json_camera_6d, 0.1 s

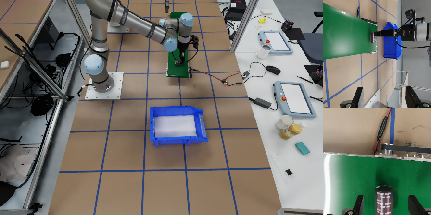R 141 -346 1199, 1 50 87, 2 87 -50, 66. L 42 -743 1245, 2 99 -13, 0 -13 -99, 60. Camera 991, -1 -49 -87
{"right": {"position": [0.141, -0.346, 1.199], "rotation": [1.000, -0.018, 0.002, 0.016, 0.867, -0.498], "gripper": 0.066}, "left": {"position": [0.042, -0.743, 1.245], "rotation": [1.000, -0.024, -0.001, -0.004, -0.131, -0.991], "gripper": 0.060}}

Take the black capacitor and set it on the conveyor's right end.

{"right": {"position": [0.141, -0.382, 1.136], "rotation": [1.000, -0.018, -0.004, 0.014, 0.867, -0.498], "gripper": 0.065}, "left": {"position": [0.042, -0.743, 1.245], "rotation": [1.000, -0.025, -0.002, -0.005, -0.129, -0.992], "gripper": 0.060}}
